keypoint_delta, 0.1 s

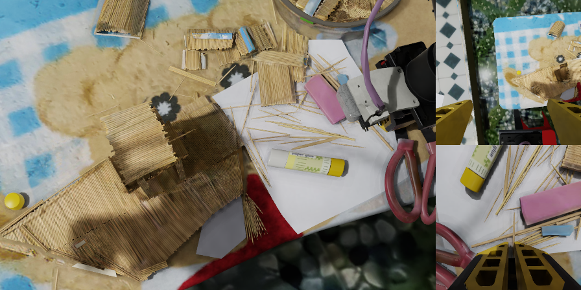R 210 740 205, -34 93 -17, -38 3 93, 6. L -291 451 28, -13 89 43, 96 0 28, 94. Camera 756, 0 98 21, 100 0 0

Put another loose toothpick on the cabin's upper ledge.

R500496502496500508501499496
